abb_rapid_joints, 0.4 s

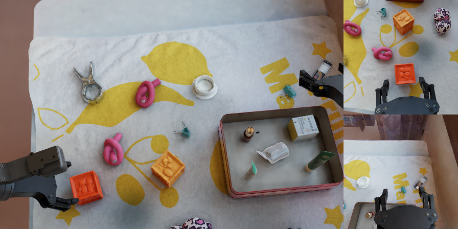R joints -8 20 -2 -125 29 61 -12, 466 -224 212, 80 10 -59, 14 -99 2, 72. L joints 23 77 7 -103 -26 5 -52, 301 288 92, 16 -59 -79, -97 -25 0, 71. Camera 119 88 879, 38 -2 -93, -5 -100 0
T_ROB_R: MoveAbsJ [-7.7,20.1,-2.1,-125.0,28.6,61.1,-12.0], vmax, fine, tool0;
T_ROB_R: g_MoveTo 72.4;
T_ROB_L: MoveAbsJ [23.0,76.8,7.0,-102.6,-26.4,5.1,-51.6], vmax, fine, tool0;
T_ROB_L: g_MoveTo 70.7;

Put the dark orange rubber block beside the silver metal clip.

T_ROB_L: MoveAbsJ [22.0,76.1,8.0,-102.9,-25.3,5.7,-51.7], vmax, fine, tool0;
T_ROB_L: g_MoveTo 72.3;
